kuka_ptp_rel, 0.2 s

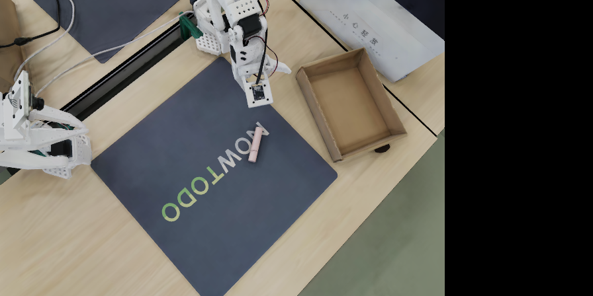R joints 17 -45 60 55 79, 150 -40 59, 32 -8 -95, -50 -86 -10, 88. Camera 267 -285 617, -11 17 -98, 67 74 6

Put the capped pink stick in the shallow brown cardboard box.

PTP_REL {A1 3.83, A2 11.19, A3 -8.39, A4 -1.58, A5 -4.28}
GRIP(66.5)
